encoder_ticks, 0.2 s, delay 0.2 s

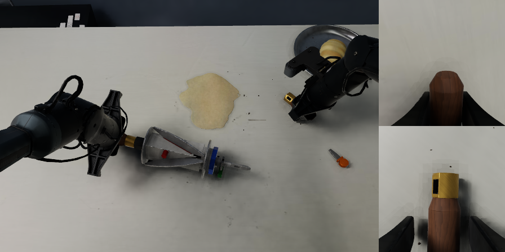R joints 12 129 -89 15 48 -44, 460 -241 20, 16 16 -97, 60 -80 -3, 50. L joints -12 110 -61 5 27 -100, 382 174 36, 33 -5 -94, 91 -24 33, 28. Camera 66 22 640, 49 -1 -87, -1 -100 0
2183,3515,1030,2224,2596,1542,50,1914,3296,1351,2104,2361,909,28

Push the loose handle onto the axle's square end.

2183,3515,1037,2224,2589,1542,50,1913,3297,1351,2106,2366,908,0
